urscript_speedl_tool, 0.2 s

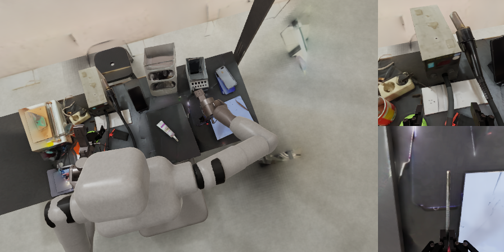R 98 1364 328, -1 100 0, 94 1 35, 4. L -486 1227 249, -9 58 81, 99 1 10, 70. Camera 1449, 0 98 21, 100 0 0

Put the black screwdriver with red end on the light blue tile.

speedl(in_tool([-0.028, 0.071, -0.002, 0.00, 0.00, 0.00]), a=5) # right
rq_move(255) # right
speedl(in_tool([0.000, 0.000, 0.000, 0.00, 0.00, 0.00]), a=5) # left
rq_move(0) # left
